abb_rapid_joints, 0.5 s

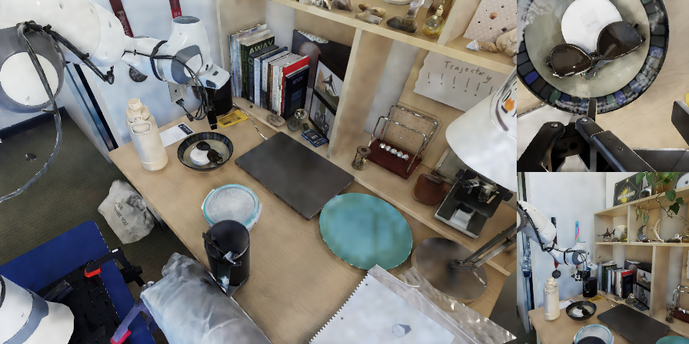R joints 23 35 -1 -91 0 131 44, 672 275 147, 10 3 -99, 38 92 7, 72. Camera 273 -454 744, 44 53 -72, 77 -64 0
MoveAbsJ [23.0,35.2,-0.8,-90.5,-0.3,131.2,44.4], vmax, fine, tool0;
g_MoveTo 71.7;

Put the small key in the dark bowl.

MoveAbsJ [23.5,30.3,-1.1,-94.3,-0.8,129.2,44.8], vmax, fine, tool0;
g_MoveTo 87.4;
